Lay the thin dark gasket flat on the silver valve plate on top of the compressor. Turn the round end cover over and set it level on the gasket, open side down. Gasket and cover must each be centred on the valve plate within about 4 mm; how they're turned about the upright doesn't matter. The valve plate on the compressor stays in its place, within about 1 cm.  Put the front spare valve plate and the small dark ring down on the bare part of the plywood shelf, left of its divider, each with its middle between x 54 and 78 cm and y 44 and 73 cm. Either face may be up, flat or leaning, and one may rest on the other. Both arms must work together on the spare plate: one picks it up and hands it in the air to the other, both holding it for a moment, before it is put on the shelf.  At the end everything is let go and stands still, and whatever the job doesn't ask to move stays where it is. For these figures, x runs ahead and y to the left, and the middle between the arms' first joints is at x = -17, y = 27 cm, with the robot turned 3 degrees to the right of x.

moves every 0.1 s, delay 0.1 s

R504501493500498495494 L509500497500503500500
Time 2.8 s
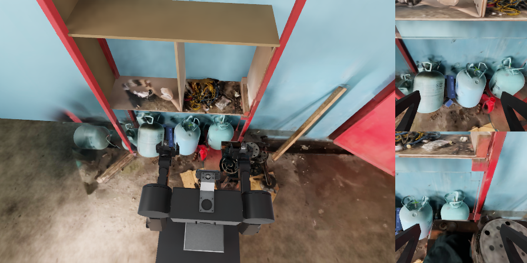C561 R576808392503536593600499497099e584806270 L462811397504537593600501495099e445806277

R509503487501496489494 L517499495500506500500
R517506473501493481482 L534500488500511501487
R520508464500490475486 L546499482500514500487
R522508460501490472478 L553499479499516500484
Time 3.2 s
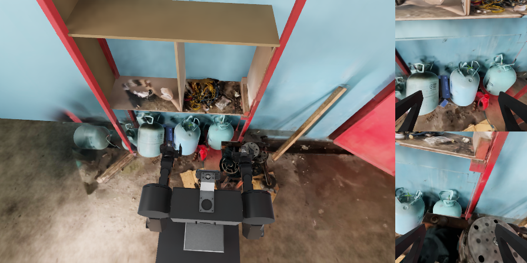C561 R581810384504533594596474505078e592802263 L474812394516538591598501482086e445806276

R520506461502489472486 L552497480499517501491
R518510461500489473477 L554496481500517500485
R519512461500489473485 L553497480500517500490
R519515462501490473482 L553499479500517500485
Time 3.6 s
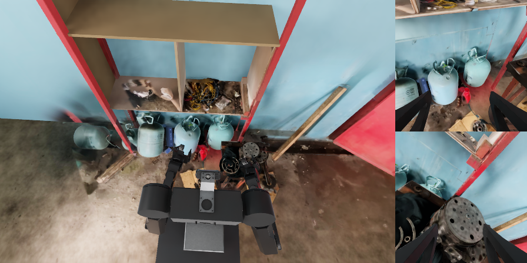C561 R589812371503530595579441516051e605793250 L492812387535539585592501462069e445806275

R520519462501490473491 L553499479500516500491
R519529463500491474491 L554498480499516500486
R522537463499493472500 L556497481499517500491
R522545462498494473491 L556496483500517499485
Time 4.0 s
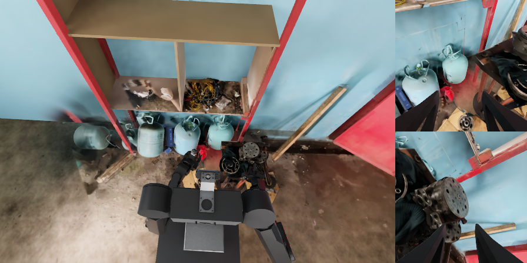C561 R596816358502522598546413519035e613783239 L513813377553542573581500441050e447807277

R523548463499493474493 L555494487501516499490
R522558469498494477494 L553498488500516500486
R521566475497496480500 L552500487500516500492
R514558485497499488500 L539500492500511500492
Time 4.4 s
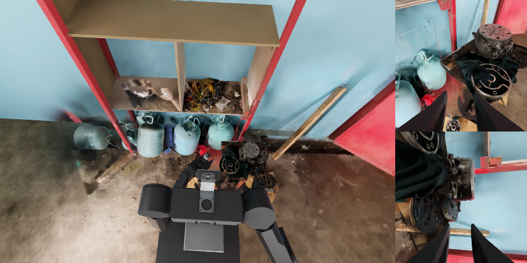C561 R604831346499518598508402518025e613781236 L534812369569542559565500424031e451808282

R507544497498501495500 L528499495500508500500
R501522502 L514499499500504500500
R501510502 L506498503
R499504500 L503498504
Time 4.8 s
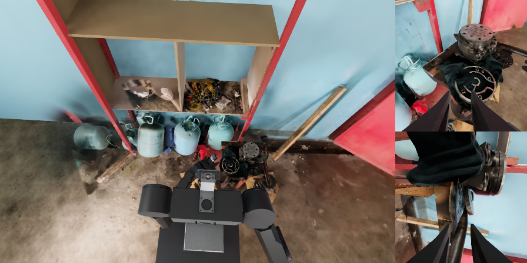C561 R607845344501520598500402520025e610786239 L542813366574543552558500418025e454808286

R498502500 L503497504e499500507
R498502500 L503497504
R498502500 L503498503
R499502501 L500500502
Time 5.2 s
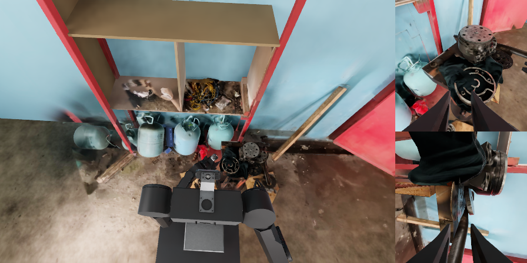C561 R607845343501520598500402520025e610786239 L543812367574542552558500418025e454808287

hold
hold
hold
hold
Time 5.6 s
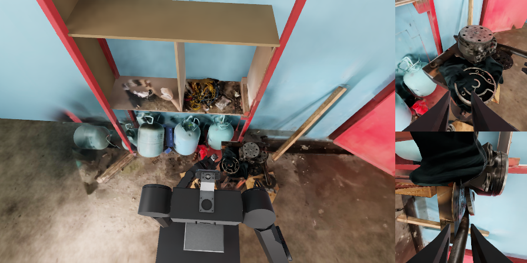C561 R607845344501520598499402520025e610786240 L543812367574542552557500418025e454808288

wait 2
R499500507
R498501514
R498500519
R498501518
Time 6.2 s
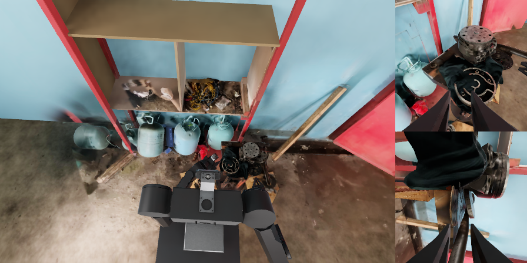C561 R606845347500519598500402519025e610787242 L543812367574542552557500418025e454808288

R499501510
R500501502
R500502498
R500502498
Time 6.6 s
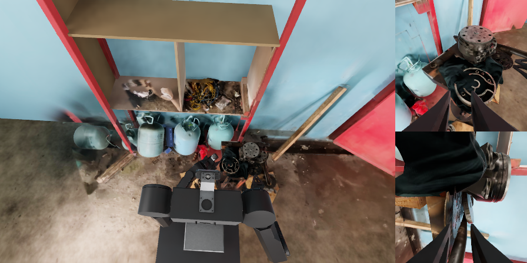C561 R606846351500519598500402519025e610789245 L543812367574542552557500418025e454808288

R500502498
R500501498
R500501498
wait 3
R500500503
R500500507
R500500509
R501499512
R501498513
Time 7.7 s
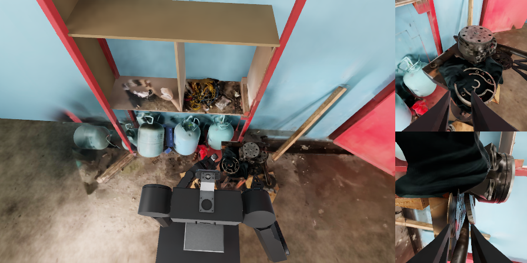C561 R606846353500520598500402520025e610789246 L543812367574542552557500418025e454808288

R501499512
R501499508
R501499505
R500497502500500500486
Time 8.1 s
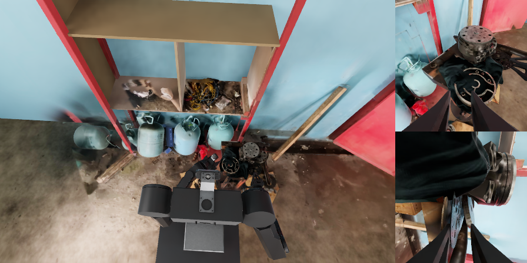C561 R606846355500520598500402520025e610790248 L543812367574542552557500418025e454808288

R500495502500500500486
R500494502501500500483
R500493503502500500491
R501495503
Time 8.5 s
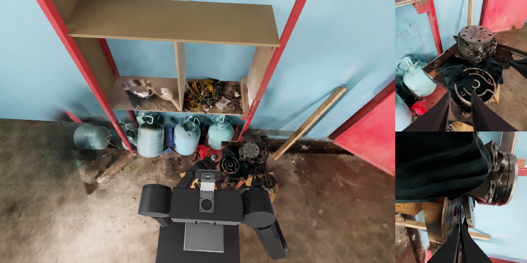C561 R606846356501520598500402520002e610790248 L543812367574542552557500418025e454808288

R501496501
R501497501
R501496501
R501497501
R501497501
R501498501
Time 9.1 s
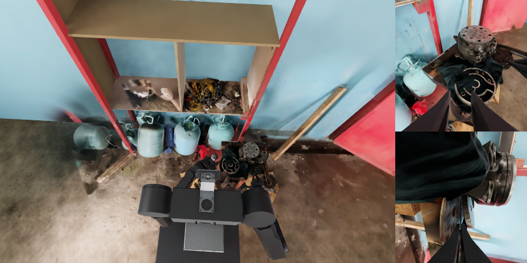C561 R606846356501520598500402520002e610790247 L543812367574542552557500418025e454808288

hold
R500497489
R501495478
R499490465
R503488459
R504469471504500499499
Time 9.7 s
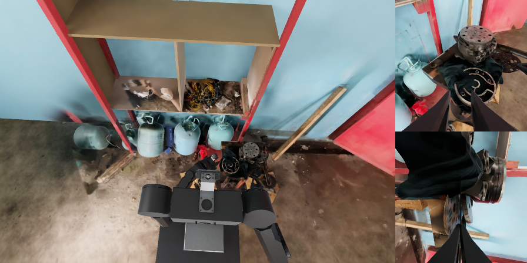C561 R604843345500519598501402519002e611785240 L543812367574542552557500418025e454808288

R503454485508500499499
R499438504513500500499
R497435512514500500499
R494453533510499500499
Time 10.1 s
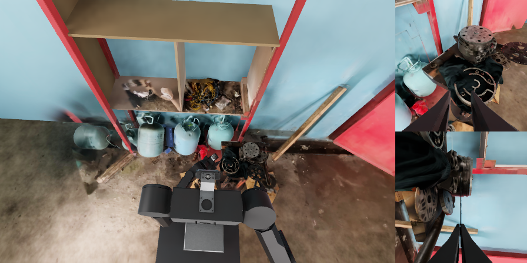C561 R603823343501506600501400506002e613781235 L543812367574542552557500418025e454808288

R493473550506499499499
R493487564505500499499
R491496565503499500499
R494509546
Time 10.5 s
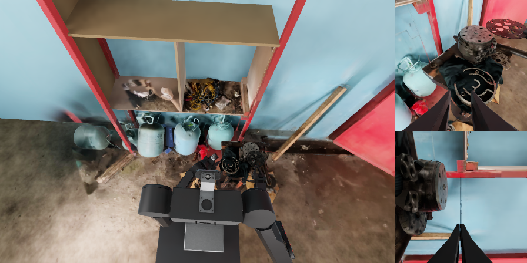C561 R601814365500499600500400499002e613786245 L543812367574542552557500418025e454808288

R496514530
R497522516
R498525511
R500527506
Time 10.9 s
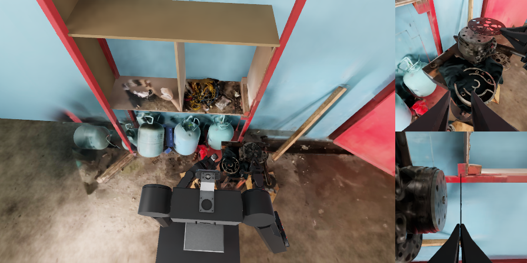C561 R600818373500499600500400499002e612791255 L543812367574542552557500418025e454808288

R500527503
R500519502
R499511502
R498504502500500500520
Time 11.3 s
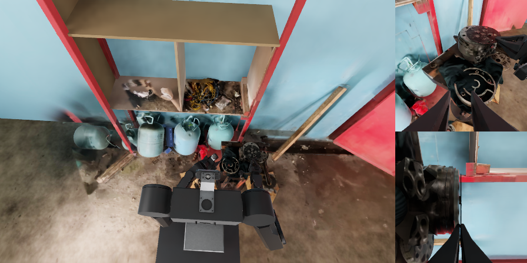C561 R600825374501500600500400500002e610793257 L543812367574542552557500418025e454808288

R498502503500500500520
R498504502499500500515
R498504502
R499503501
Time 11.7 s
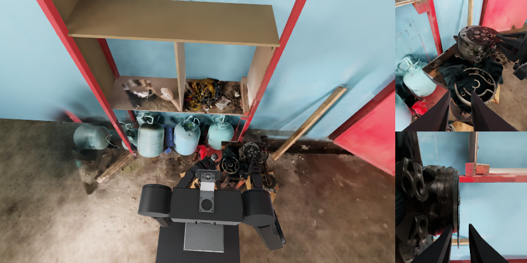C561 R600825374501500600500400500020e610793257 L543812367574542552557500418025e454808288

R499502501
hold
R500501490
R500500480
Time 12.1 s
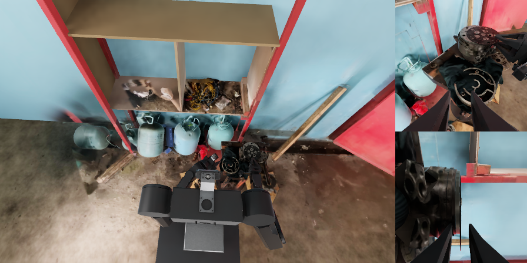C561 R600825375501500600500400500020e610793257 L543812367574542552557500418025e454808288

R500501478498502509500
R502502479495504519500
R499497488494506527511
R499493493494508531511
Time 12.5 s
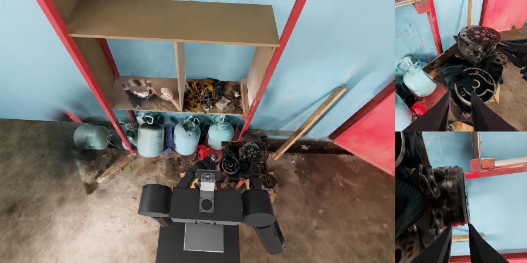C561 R599828368505509599526404507025e609792252 L543812367574542552557500418025e454808288

R499491494495507532512
R501491494495508532507
R503493494494508532508
R501493495494508532505
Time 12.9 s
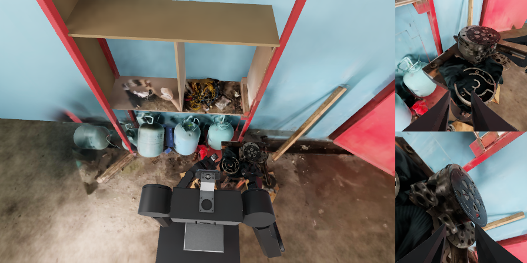C561 R598828368508523597571430510037e606793249 L543812367574542552557500418025e454808288

R502493496494508531508
R502493496494508532506
R504494496494508531511
R505493497494508530508
